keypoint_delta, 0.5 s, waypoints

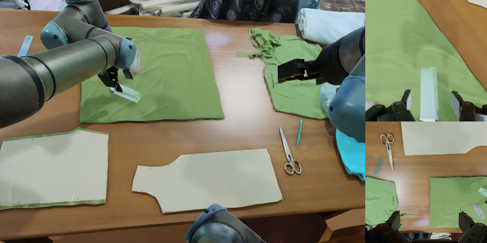R 321 439 412, -5 89 46, -99 0 -11, 88. L -82 776 626, 37 91 -17, -38 -1 -92, 62. Camera 847, 13 84 53, 99 -15 0

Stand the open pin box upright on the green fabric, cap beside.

R500500500504500500496500500 L498481502498500496502499504
